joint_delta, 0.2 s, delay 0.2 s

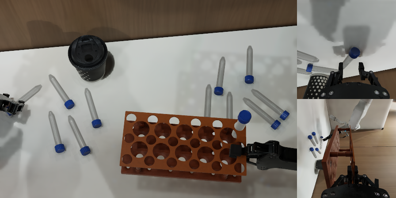R joints 35 65 -48 -90 -34 -57 -14, 437 -141 222, 24 97 0, -1 0 100, 4. L joints -92 28 129 -38 89 -37 32, 659 303 43, 38 -23 -89, 51 86 0, 33. Camera 208 35 970, 42 -4 -91, -10 -100 0

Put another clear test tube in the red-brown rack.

R500500500500500500500496 L545464499568499518518496
